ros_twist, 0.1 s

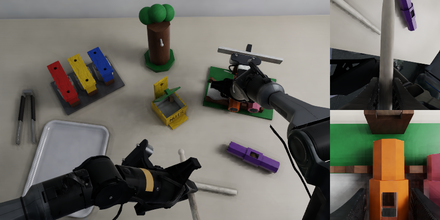R 430 -217 35, 38 -9 -92, -24 -97 -1, 47. L 109 -45 216, 7 -65 -76, 44 -66 61, 14. Camera -2 1 856, 41 0 -91, 0 -100 0

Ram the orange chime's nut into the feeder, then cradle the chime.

right_twist: {linear: {x: -0.048, y: 0.011, z: 0.099}, angular: {x: 0.00, y: 0.00, z: 0.00}}
right_gripper: {position: 0.053}
left_twist: {linear: {x: 0.000, y: 0.000, z: 0.000}, angular: {x: 0.00, y: 0.00, z: 0.00}}
left_gripper: {position: 0.000}
